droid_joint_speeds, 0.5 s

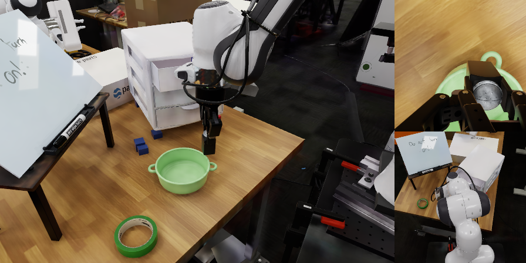R joints 12 14 0 -137 2 151 -36, 490 106 129, -1 0 -100, -69 72 1, 32. Camera 189 676 599, 42 -70 -57, -86 -51 0

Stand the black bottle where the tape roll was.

[-0.12, 0.18, 0.01, -0.11, 0.03, 0.29, -0.43, 1.00]
